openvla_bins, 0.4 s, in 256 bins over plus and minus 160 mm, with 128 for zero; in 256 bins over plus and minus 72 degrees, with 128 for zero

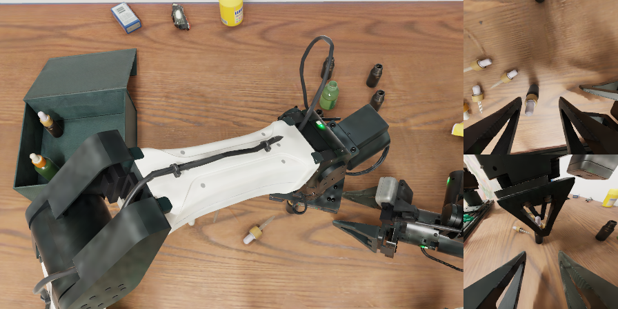R 190 91 671, -89 -19 42, 37 -83 40, 49. L 122 62 672, 12 26 96, 97 19 -17, 56. Camera 711, -5 -44 -90

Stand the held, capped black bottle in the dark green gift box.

128 128 128 128 128 128 142 129 135 141 128 128 128 157
